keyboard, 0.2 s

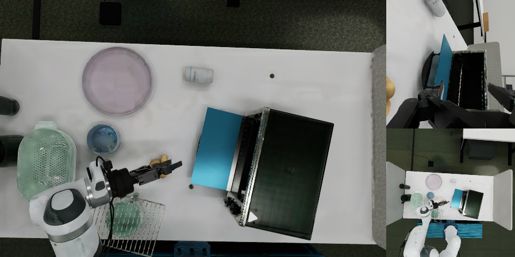R -33 761 -75, 88 37 29, 37 -93 3, 82. Camera 935, 3 100 4, 100 -3 0

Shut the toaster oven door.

> d14 w22 k1 e3
